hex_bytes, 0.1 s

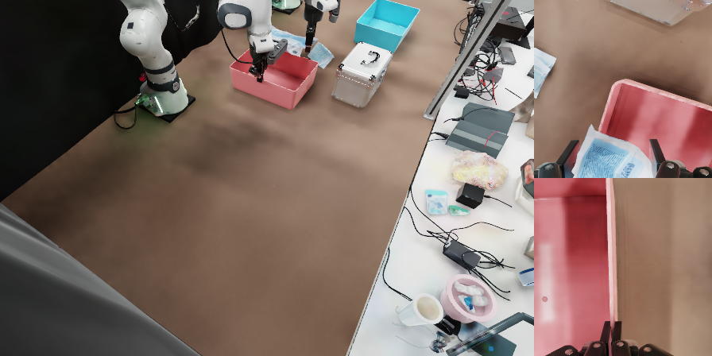R -21 754 1016, 1 100 3, -50 3 -87, 4. L 183 687 1151, -2 100 1, -19 0 -98, 65. Camera 867, 1 82 57, 100 -1 0

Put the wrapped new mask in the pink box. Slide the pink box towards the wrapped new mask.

80C7D0800800800800FF0800800800800800800B4B
